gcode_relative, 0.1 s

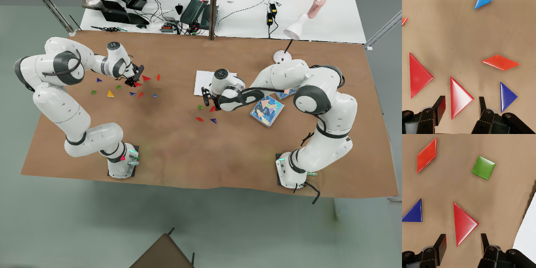R 358 -49 46, -1 0 -100, 97 26 -1, 51. L 510 528 43, 0 0 -100, -96 30 0, 51. Camera -209 18 1172, 31 2 -95, 6 -100 0

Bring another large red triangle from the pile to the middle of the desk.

T1 G91 G1 X0.2 Y0.6 Z-1.0 A-0.2 B0.0 C0.1 S50.9
T2 G91 G1 X0.7 Y0.2 Z-1.0
